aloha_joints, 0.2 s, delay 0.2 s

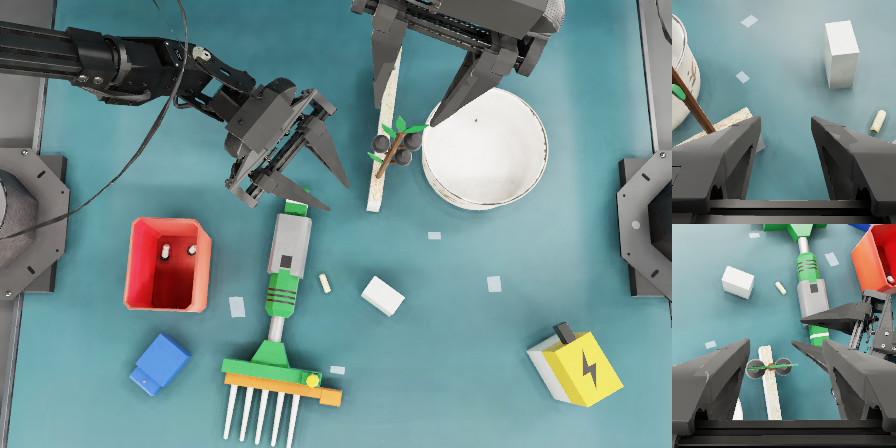R joints -27 6 -9 -137 -94 78, 51 -57 310, -61 30 -73, 29 95 15, 47. L joints 25 14 35 -93 51 140, 27 18 100, -53 -71 -45, -76 64 -10, 31. Camera -158 7 791, 20 0 -98, 1 -100 0
[0.430, 0.248, 0.609, -1.615, 0.889, 2.442, 0.50, -0.465, 0.105, -0.158, -2.386, -1.644, 1.361, 0.75]

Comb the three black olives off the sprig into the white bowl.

[0.481, 0.326, 0.632, -1.826, 0.919, 2.549, 0.48, -0.303, 0.141, -0.184, -2.432, -1.600, 1.556, 0.76]
